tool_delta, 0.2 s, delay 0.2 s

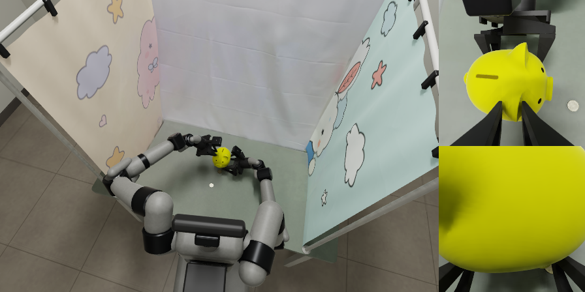R 48 1192 599, -87 45 20, 30 17 94, 72. L -12 1094 607, 63 78 -5, -15 7 -99, 18. Camera 1242, 1 86 51, 100 -1 0

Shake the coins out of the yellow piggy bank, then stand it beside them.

R505491499511501523490 L505486500479496483482
